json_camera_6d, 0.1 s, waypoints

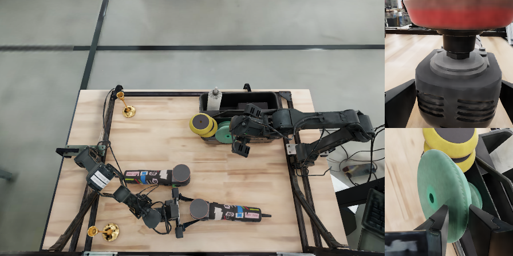R 167 9 899, -41 1 91, 33 -93 16, 17. L 13 332 938, 99 -8 15, 13 90 -42, 72. Camera 1040, -1 -42 -91
{"right": {"position": [0.167, 0.009, 0.899], "rotation": [-0.851, -0.365, -0.377, 0.331, -0.931, 0.156], "gripper": 0.017}, "left": {"position": [0.013, 0.332, 0.938], "rotation": [0.100, -0.430, -0.897, 0.131, 0.900, -0.417], "gripper": 0.072}}

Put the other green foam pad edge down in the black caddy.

{"right": {"position": [0.212, -0.034, 0.913], "rotation": [-0.959, -0.132, -0.251, 0.142, -0.990, -0.020], "gripper": 0.000}, "left": {"position": [0.013, 0.332, 0.939], "rotation": [0.108, -0.436, -0.894, 0.132, 0.897, -0.422], "gripper": 0.059}}
